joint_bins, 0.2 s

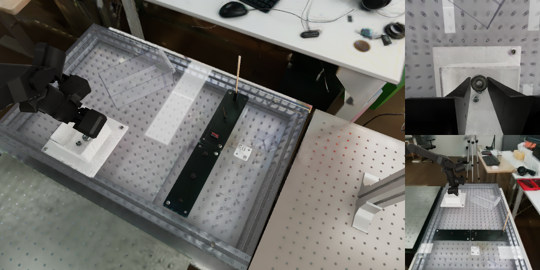R joints 35 127 97 -49 5 22, 390 259 50, 20 5 -98, 22 -98 0, 20. Camera 320 -219 685, 34 29 -89, 64 -77 0

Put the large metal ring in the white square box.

128 130 123 134 128 128 41
